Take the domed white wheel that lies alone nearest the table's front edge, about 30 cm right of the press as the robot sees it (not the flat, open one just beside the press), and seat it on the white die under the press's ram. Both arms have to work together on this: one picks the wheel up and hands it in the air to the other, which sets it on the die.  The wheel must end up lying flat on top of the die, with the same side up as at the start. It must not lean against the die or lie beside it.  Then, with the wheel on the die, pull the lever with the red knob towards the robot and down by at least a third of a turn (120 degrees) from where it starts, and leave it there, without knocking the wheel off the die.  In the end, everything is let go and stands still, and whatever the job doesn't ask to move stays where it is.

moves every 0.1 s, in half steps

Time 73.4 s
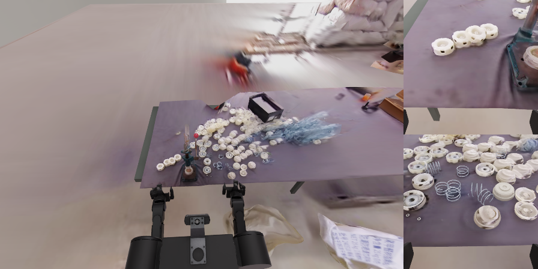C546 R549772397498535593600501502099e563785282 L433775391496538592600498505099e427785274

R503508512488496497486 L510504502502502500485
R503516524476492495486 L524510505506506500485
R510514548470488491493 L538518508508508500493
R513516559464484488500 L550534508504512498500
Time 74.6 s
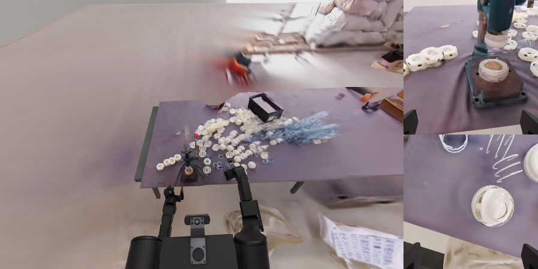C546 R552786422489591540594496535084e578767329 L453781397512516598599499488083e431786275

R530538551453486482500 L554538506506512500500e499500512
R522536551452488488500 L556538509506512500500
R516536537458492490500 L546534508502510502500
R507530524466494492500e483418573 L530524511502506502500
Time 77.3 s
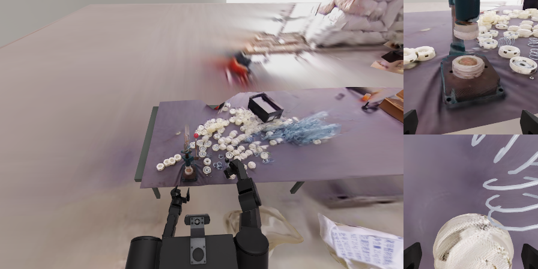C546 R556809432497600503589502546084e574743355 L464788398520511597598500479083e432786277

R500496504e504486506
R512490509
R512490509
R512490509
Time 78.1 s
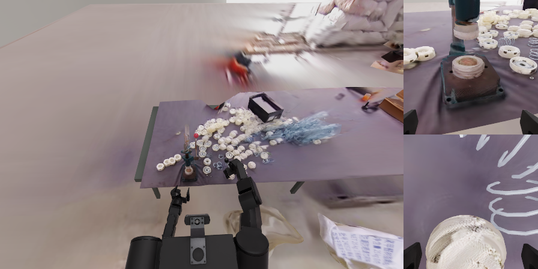C546 R556809432498600503588500547085e574742356 L464788398520511597598500479083e432786277

hold
hold
R500498502500500500465
R500498502500500500465
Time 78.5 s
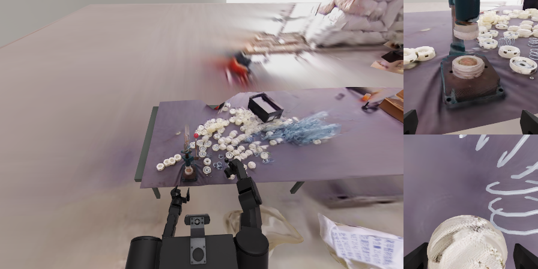C546 R556808432498600503588500547067e574742356 L464788398520511597598500479083e432786277

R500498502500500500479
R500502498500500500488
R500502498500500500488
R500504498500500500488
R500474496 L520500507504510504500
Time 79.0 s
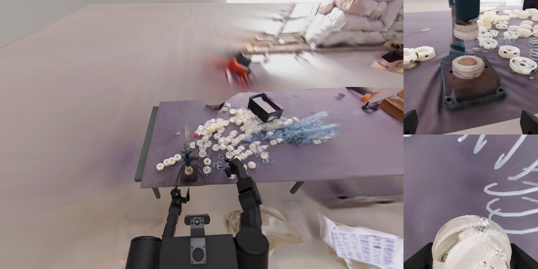C546 R557807432499600502589500546063e575742356 L465787398522510597598500478083e432786278

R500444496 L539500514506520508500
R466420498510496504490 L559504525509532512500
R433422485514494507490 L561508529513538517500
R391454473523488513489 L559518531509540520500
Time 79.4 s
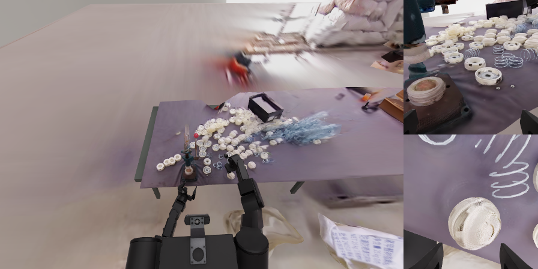C546 R551792432497600508589499546048e578745352 L480786403544503590589509455083e428785289

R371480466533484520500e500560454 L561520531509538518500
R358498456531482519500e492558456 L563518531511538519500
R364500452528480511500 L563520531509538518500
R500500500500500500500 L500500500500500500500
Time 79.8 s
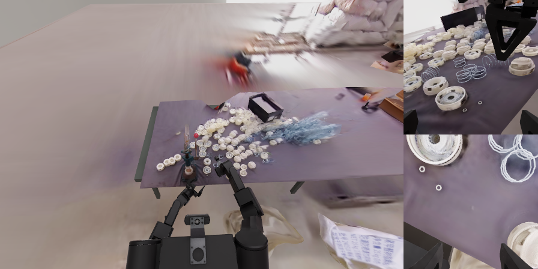C546 R530790426484596524585501553048e577754345 L495785409565501576574522437083e425781305

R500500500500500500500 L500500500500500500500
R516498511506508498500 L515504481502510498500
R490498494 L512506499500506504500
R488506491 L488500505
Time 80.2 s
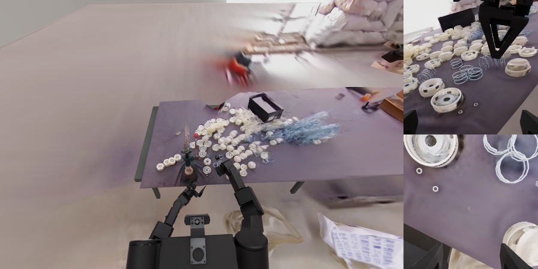C546 R533788428486595526586499550048e577753346 L497785407567500574572521434083e425781305

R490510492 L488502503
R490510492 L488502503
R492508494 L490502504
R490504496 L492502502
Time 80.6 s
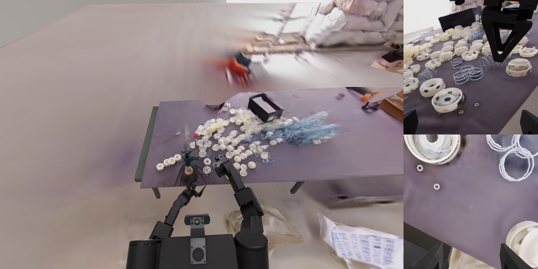C546 R532790427486596526586499551048e577754345 L497785407567500574573521435083e425781305

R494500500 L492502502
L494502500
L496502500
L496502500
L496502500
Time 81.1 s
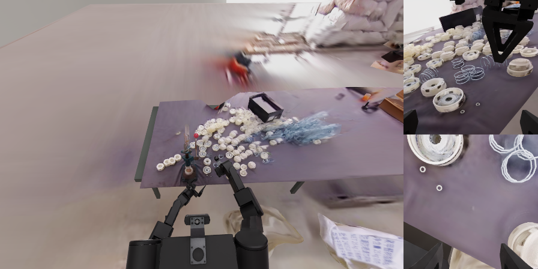C546 R532790427486596526586499551048e577754345 L496785407567500575573521435083e425781305

R526504503492502496537 L496502500
R552506506484506493537
R589508518475512487523
R619498531471516483505e534422546
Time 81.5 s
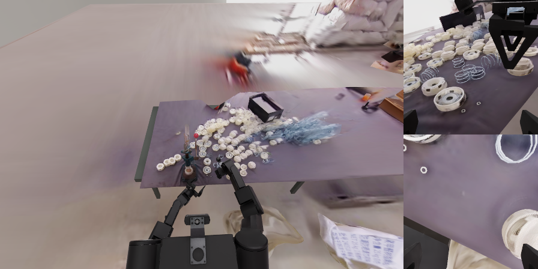C546 R539793426490599513587502549084e578751348 L496785407567501575573522435083e425781305

R613490533477516485500e536418546
R599498522483512483500
R550506506488506493500
R524506501492504498500
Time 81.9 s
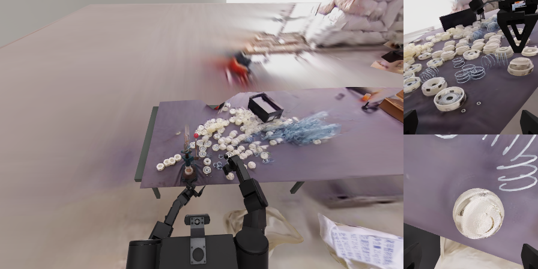C546 R553793429497600504590501544084e581742353 L496785407567501575573522435083e425781305

R512496505
R510492506
R510490506
R508490506
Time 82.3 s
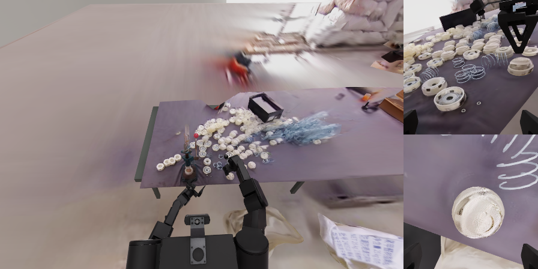C546 R553793429497600503590501544084e581741353 L496785407567501575573522435083e425781305

R508492506
R504496502
hold
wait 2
R504518502
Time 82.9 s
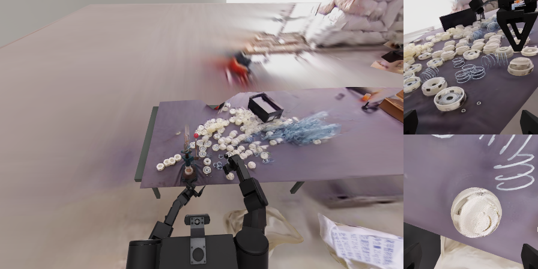C546 R553793430497600503590501544084e581741354 L496785407567501575573522435083e425781305

R506534506
R508554502
R504562502
R494556500
